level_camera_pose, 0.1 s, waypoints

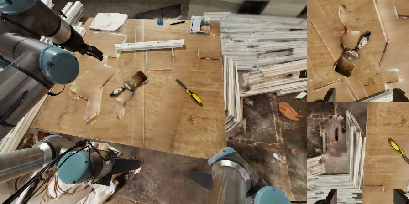R 454 342 227, 7 88 46, -99 0 16, 87. L -306 422 438, 6 93 36, -93 -8 36, 87. Camera 859, -7 90 42, 100 8 0
R613586307507588546401500516087 L424605360506593536407492536087

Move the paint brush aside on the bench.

L428631373503597525415489552087
